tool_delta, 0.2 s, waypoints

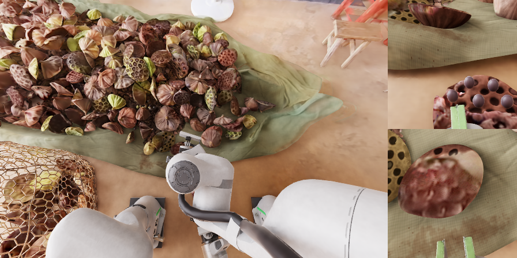R -51 646 62, -9 98 19, 98 12 -18, 20. L 24 731 -108, -29 38 88, 95 0 31, 0. Camera 779, 0 95 32, 100 0 0

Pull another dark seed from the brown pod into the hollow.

R475525494497493496501 L490500503500498500501
